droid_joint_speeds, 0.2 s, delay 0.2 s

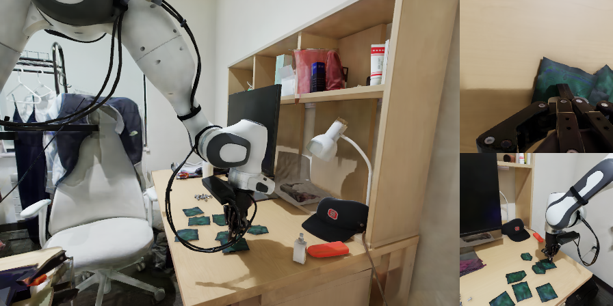R joints -18 29 10 -117 1 138 0, 560 -65 33, -11 11 -99, 15 98 9, 0. Camera 191 -551 390, 58 80 -16, 81 -59 2

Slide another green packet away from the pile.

[0.00, 0.02, -0.02, -0.03, -0.01, 0.02, 0.00, 1.00]
